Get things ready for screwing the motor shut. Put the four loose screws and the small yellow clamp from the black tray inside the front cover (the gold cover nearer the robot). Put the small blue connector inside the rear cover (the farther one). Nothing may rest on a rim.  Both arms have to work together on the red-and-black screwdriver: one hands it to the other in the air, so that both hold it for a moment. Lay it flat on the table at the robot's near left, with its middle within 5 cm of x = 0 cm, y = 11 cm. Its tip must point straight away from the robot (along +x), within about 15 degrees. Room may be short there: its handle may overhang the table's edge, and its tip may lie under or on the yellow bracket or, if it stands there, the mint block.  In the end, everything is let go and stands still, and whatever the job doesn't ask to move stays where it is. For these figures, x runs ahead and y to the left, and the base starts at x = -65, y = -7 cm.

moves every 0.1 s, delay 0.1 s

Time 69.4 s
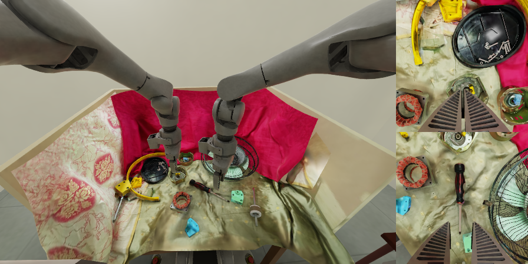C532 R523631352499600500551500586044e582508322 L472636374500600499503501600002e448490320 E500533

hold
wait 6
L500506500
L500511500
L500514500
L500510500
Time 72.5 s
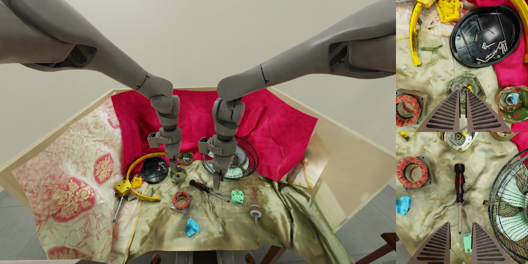C532 R523631352499600500551500586044e582508322 L472636375500600500504500600011e448489319 E500533

L501499498
hold
hold
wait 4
L498501503e500502501
L493502509499498500500e501506503
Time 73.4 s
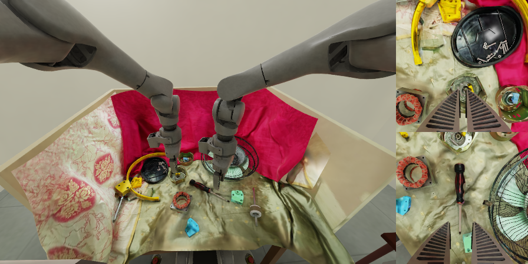C532 R523631352499600500551500586044e582508322 L472635374500600500503500600011e448490320 E500533

L486503520499495499500e502512505
L479504528500493499500e504517507
L475503532500493499500e505521508
L472501535500493500500e505524508
L470499536500493500500e506527508
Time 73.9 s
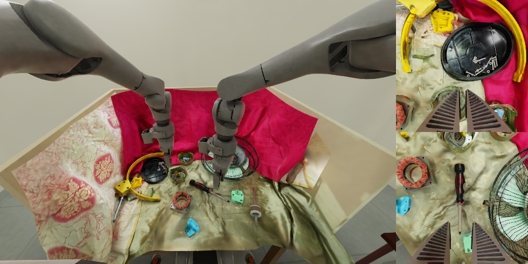C532 R523631352499600500551500586044e582508322 L461635387501600498491502600011e449497322 E500533

L467498534501494500500e506527507
L470496531501496500500e505524506
L477494525501497500500e504521505
L480495519502498501500e504516503
L487497512e503509502
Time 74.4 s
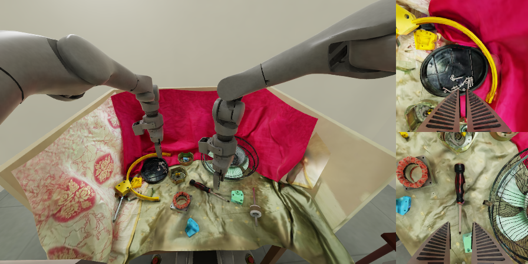C532 R523631352499600500551500586044e582508322 L447633400501600500482501598011e451507325 E500533

L497498506e501505501
L499501502
hold
hold
hold
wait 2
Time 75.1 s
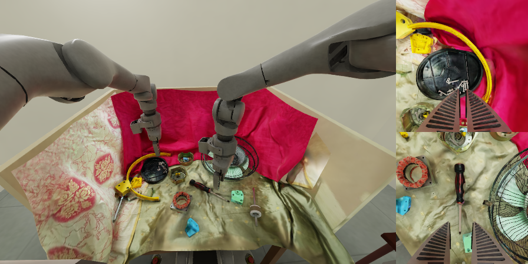C532 R523631352499600500551500586044e582508322 L446632401501600500482500598011e452509325 E500533

hold
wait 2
L500506501
L500512501500501501500
L501516500
L502516499
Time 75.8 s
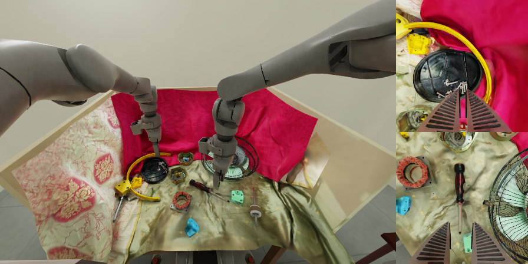C532 R523631352499600500551500586044e582508322 L446636402500600500483500599011e452511325 E500533

L501514499500501500500
L501514500
L501515500500502500500
L501516499
L502516499
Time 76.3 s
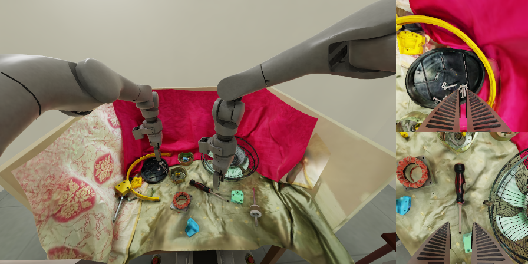C532 R523631352499600500551500586044e582508322 L446643402500600501485499599011e453517326 E500533

L501512500
L501511499
L501512499
L502514499
L502514498
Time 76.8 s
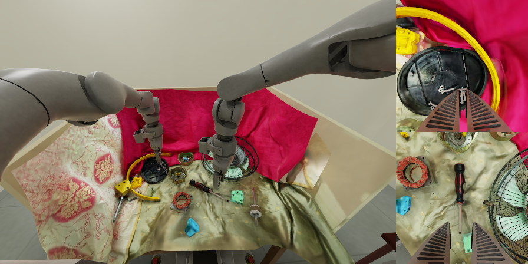C532 R523631352499600500551500586044e582508322 L446648402500600501485499599011e454523326 E500533

L502509498
L501504498
L501502499499501500495
L501502499499501500495
L502502499500500500495e497500501
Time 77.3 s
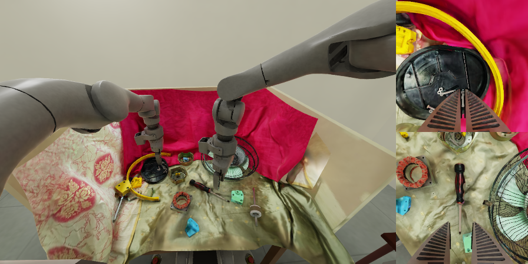C532 R523631352499600500551500586044e582508322 L446650402500600500486500599003e455526326 E500533

L502502498e496497501
L499501497
L499501497
L500495498499500500505
L500489498
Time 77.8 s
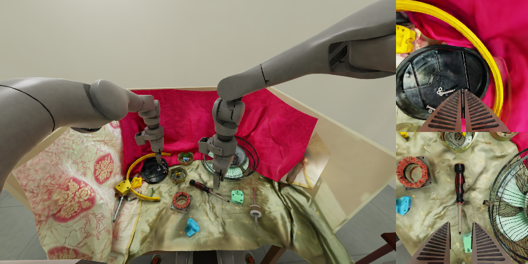C532 R523631352499600500551500586044e582508322 L446650402500600500486500599003e455525326 E500533

L500485500
L499483501
L499488502
L499488502
L499486501
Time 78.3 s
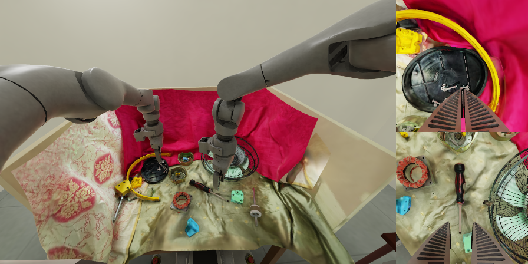C532 R523631352499600500551500586044e582508322 L446644401500600500486500599003e454519326 E500533

L500483502
L500483501
L500483500
L499483501
L500489501
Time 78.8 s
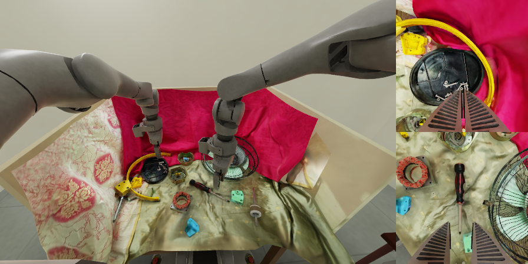C532 R523631352499600500551500586044e582508322 L446637402500600500486500599003e453513325 E500533

L500495500
hold
hold
hold
hold
